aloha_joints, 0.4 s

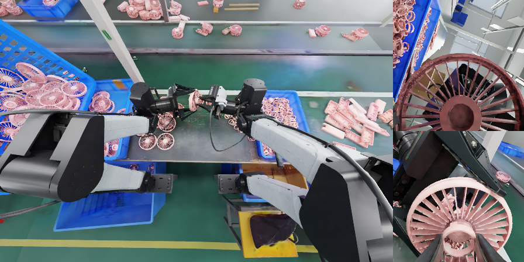R joints 8 82 35 23 -62 -39, 314 -20 181, 32 93 -18, 92 -25 31, 25. L joints -7 96 33 57 70 -108, 321 13 175, 22 -97 -3, 39 6 92, 88. Camera 50 -5 554, 35 0 -94, 1 -100 0
[-0.114, 1.668, 0.575, 1.001, 1.227, -1.887, 0.90, 0.131, 1.423, 0.616, 0.410, -1.076, -0.678, 0.26]

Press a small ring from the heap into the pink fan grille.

[-0.121, 1.668, 0.575, 1.002, 1.225, -1.887, 0.49, 0.153, 1.439, 0.618, 0.442, -1.055, -0.665, 0.00]
